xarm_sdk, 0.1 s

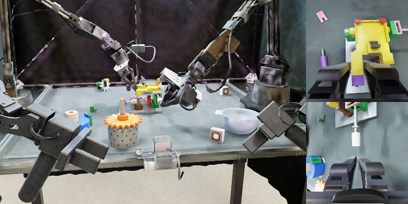R -107 -44 77, 34 57 -75, 1 -80 -60, 0. L 90 41 80, -2 -54 -84, -100 4 0, 16. Camera -1022 106 369, 95 -11 -30, -12 -99 0
right.set_servo_cartesian([-107.0, -43.7, 76.6, -141.1, -16.0, -12.1])
right.set_gripper_position(0)
left.set_servo_cartesian([89.8, 41.3, 80.0, 179.9, -32.6, -92.2])
left.set_gripper_position(221)

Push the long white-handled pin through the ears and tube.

right.set_servo_cartesian([-106.1, -40.8, 79.7, -140.7, -15.4, -12.7])
left.set_servo_cartesian([89.7, 41.3, 80.1, 180.0, -32.6, -92.3])
left.set_gripper_position(0)
